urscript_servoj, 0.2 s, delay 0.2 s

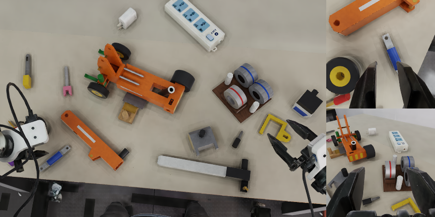R joints -1 -65 -7 2 58 6 50, 305 -215 160, 68 71 -20, 72 -69 0, 48. L joints -3 106 -32 7 -50 -5 -55, 212 292 65, 22 -39 -89, -90 -44 -3, 23. Camera 60 -6 935, 32 5 -95, 15 -99 0
servoj([-0.0124, -1.1422, -0.1291, 0.0303, 1.0182, 0.1130, 0.8757]) # right
rq_move(105) # right
servoj([-0.0595, 1.8446, -0.5645, 0.1146, -0.8799, -0.0829, -0.9596]) # left
rq_move(185) # left

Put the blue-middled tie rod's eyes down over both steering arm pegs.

servoj([0.2868, 1.9616, -1.0185, 0.1427, -1.5080, -0.7899, -0.7727]) # left
rq_move(132) # left
